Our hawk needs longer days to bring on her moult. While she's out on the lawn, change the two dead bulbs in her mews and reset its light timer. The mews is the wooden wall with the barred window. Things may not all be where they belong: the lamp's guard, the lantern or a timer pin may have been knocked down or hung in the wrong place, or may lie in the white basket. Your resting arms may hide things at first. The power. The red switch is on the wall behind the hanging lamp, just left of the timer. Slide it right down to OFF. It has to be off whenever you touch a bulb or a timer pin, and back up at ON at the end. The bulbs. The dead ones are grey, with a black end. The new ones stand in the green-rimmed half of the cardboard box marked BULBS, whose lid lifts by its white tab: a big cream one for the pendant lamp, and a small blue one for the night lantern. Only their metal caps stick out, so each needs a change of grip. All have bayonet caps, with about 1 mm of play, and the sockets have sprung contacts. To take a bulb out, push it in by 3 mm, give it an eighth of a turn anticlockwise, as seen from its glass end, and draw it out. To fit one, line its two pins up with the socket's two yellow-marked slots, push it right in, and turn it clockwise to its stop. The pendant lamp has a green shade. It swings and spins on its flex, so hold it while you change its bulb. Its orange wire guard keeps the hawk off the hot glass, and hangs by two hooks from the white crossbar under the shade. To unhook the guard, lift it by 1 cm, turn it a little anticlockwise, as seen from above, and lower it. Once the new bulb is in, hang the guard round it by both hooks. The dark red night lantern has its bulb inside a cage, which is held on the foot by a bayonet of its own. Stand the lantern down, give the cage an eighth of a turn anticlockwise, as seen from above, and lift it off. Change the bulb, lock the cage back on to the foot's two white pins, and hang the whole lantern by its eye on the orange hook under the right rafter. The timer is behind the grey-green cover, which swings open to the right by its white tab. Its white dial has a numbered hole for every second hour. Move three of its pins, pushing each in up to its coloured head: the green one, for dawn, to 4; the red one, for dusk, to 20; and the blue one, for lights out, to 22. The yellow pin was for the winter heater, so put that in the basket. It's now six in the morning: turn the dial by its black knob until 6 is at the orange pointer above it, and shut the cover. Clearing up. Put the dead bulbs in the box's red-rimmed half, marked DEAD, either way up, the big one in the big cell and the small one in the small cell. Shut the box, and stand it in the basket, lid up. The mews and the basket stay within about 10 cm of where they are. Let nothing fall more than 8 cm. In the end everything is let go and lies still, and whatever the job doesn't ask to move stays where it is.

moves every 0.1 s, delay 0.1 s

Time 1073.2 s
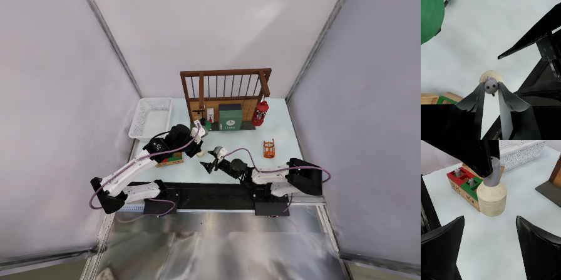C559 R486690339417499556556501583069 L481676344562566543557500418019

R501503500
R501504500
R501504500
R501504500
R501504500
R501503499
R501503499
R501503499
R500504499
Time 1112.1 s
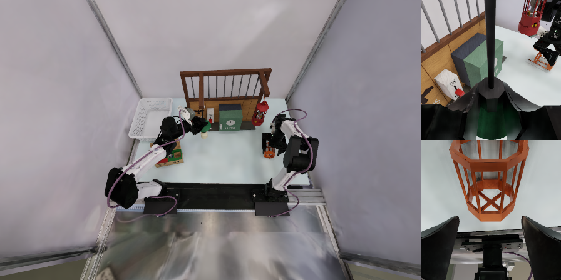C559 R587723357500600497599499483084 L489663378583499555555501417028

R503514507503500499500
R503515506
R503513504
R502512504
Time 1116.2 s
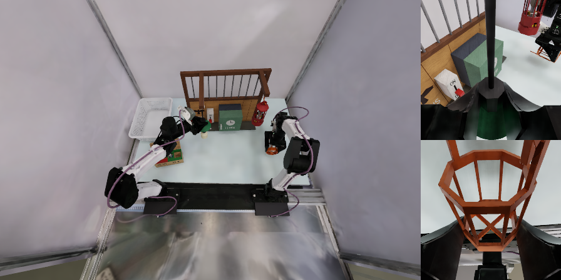C559 R588718358501600500599499483064 L489663378583499555555501417028

R499502500
R499502500
R500502500
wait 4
R486504488507491504490
R472507477515483508490
R454508477522476512490
R442504489528472515490
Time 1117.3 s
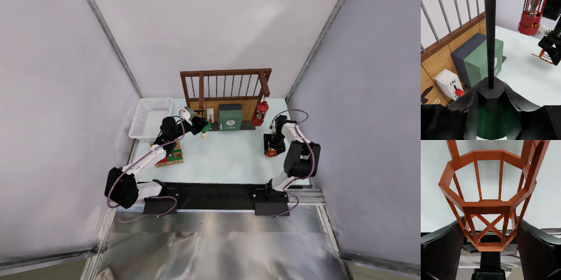C559 R584720353498600504599503489064 L489663378583499555555501417028

R434504513531470516490
R430508523531470517490
R427508525530470518490
R426506527531471518490
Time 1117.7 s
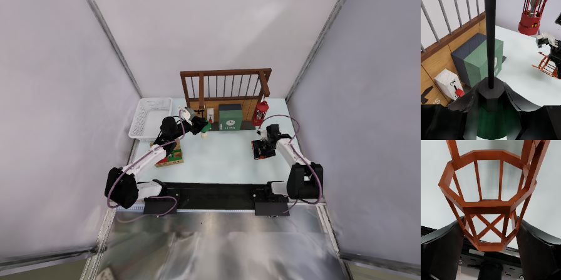C559 R566722351481594526597514521064 L489663378583499555555501417028

R425502529532471519490
R424499530533472520490
R423497530534472520490
R422496530535472521490
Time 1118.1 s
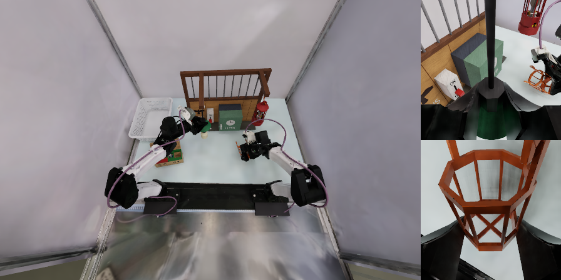C559 R546726355458582539584519551064 L489663378584499555555501416028

R421495529535471521490
R421493529535471521490
R421488529536471521490
R421483528537471522490
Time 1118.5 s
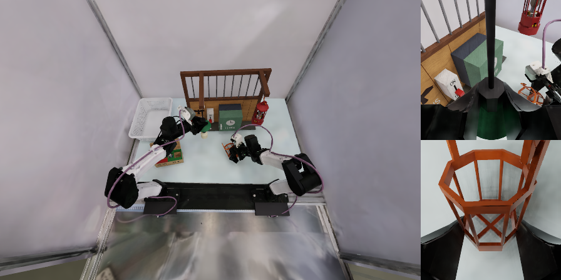C559 R526730360436564542564514576064 L489663378584499555555501416028

R429480526531478519490
R437479524524484515490
R456478519516491511490
R471477516512495509490
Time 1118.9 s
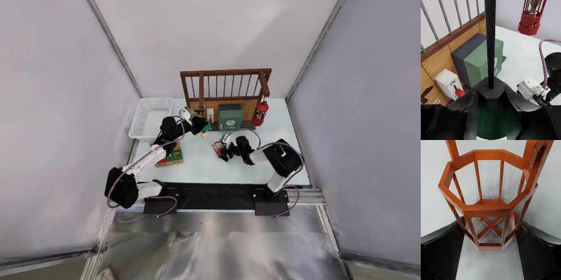C559 R508732365421547539546503589064 L489663378584499555555501416028

R484478512510498507490
R488482508508498506490
R489484507507498505490
R490485507506498505490
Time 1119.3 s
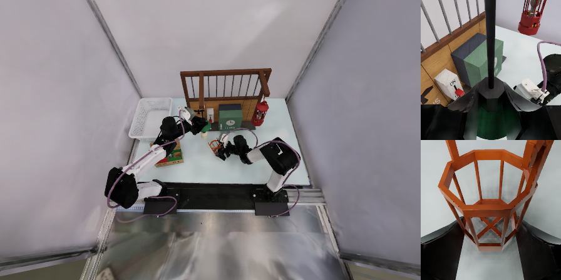C559 R505730367419543539544501590063 L489663378584499555555501416028

R491486507506498505490
R492489505504498504490
R495494502502499502490
R498500499
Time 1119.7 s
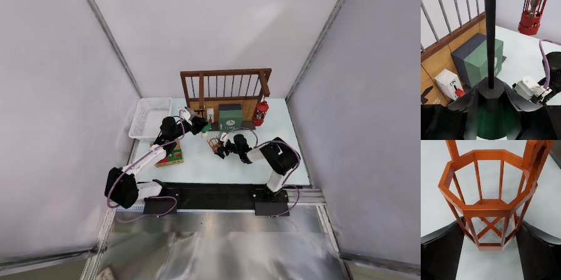C559 R503726369417538541543498590063 L489663378584499555555501416028

R500503498
R500503498
R501503498
R501502498
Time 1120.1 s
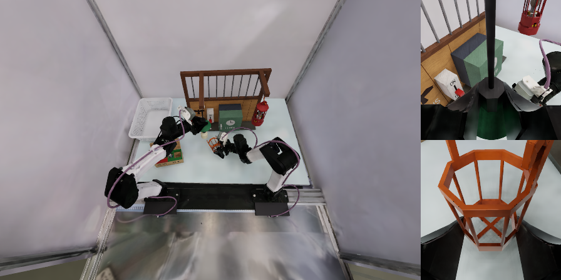C559 R502726369416537540543498590063 L489663378584499555555501416028

R501502499
R501502499
R501502499
R501502499
R501502499
R495503502500500502490
R489503505502500505490
R483503508503500508490
R479498511505500510490
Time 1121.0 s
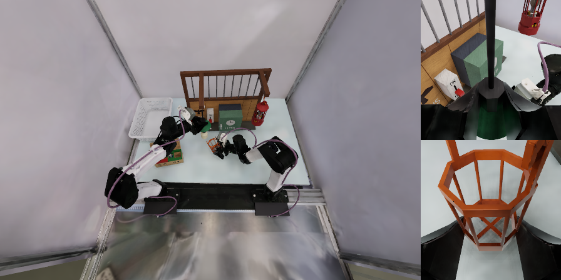C559 R502728369416538539542499591063 L489663378584499555555501416028

R477490514507501513490
R476485516509501514490
R476485517509501514490
R477486517508502514490
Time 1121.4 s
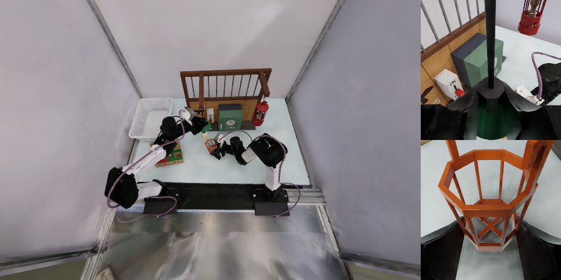C559 R496731370413531539541499591063 L489663378584499555555501416028

R477486517508502514490
R478486516508502514490
R485486513507502511490
R491485510505503509490
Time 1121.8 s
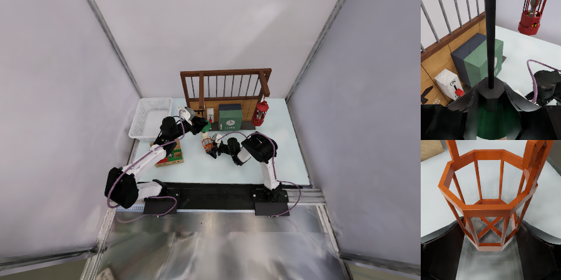C559 R489732373411521539540499592063 L489663378584499555555501416028

R495480508505503508490
R495476508504503507490
R495475507504503507490
R495473508504503507490
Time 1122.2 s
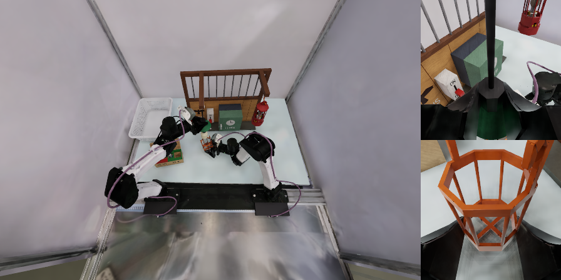C559 R488730374410516540540499592063 L489663378584499555555501416028

R495469508505503508490
R494464509506503509490
R495465509506503509490
R496467509506503508490
